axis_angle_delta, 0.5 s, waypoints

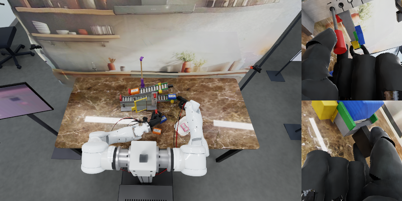R 603 -259 74, 94 34 -1, 1 -1 100, 23, tips 11 -125 206, 16 -160 190, -24 -127 100, -12 -128 91, 9 -120 81. L 464 -68 64, 97 2 -24, 8 -96 26, 15, tips -17 130 201, -10 148 190, -28 125 101, -16 123 93, 2 118 87. Camera -164 -33 1264, 53 1 -85, 3 -100 0

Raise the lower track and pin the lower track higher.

right position: 0.0 0.0 0.0; rotation: 0.98 -0.14 0.11 0.1; gripper: 0.0
left position: -1.5 0.0 -0.3; rotation: 0.73 0.58 -0.37 0.5; gripper: 0.0; thumb: 0.0 0.0 0.0; ring: 0.0 0.0 0.0; little: 0.0 0.0 0.0
